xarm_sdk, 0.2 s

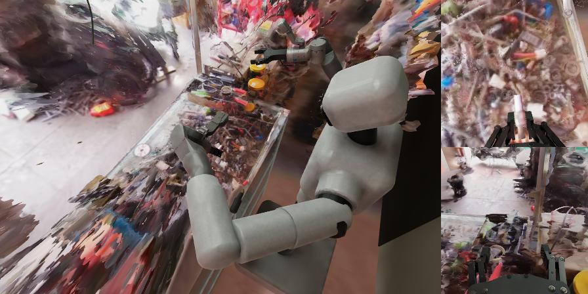R 470 -344 250, 94 22 -27, 23 -97 -1, 72. L 414 77 90, -3 -56 -83, -100 6 0, 15. Camera 121 545 865, 30 -51 -80, -86 -51 0
right.set_servo_cartesian([469.9, -344.1, 250.4, -177.3, -74.3, 10.5])
right.set_gripper_position(850)
left.set_servo_cartesian([414.4, 76.6, 90.2, -179.8, -34.1, -93.7])
left.set_gripper_position(179)

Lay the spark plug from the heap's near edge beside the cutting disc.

left.set_servo_cartesian([474.8, 87.9, 91.5, -179.8, -34.0, -80.2])
left.set_gripper_position(0)
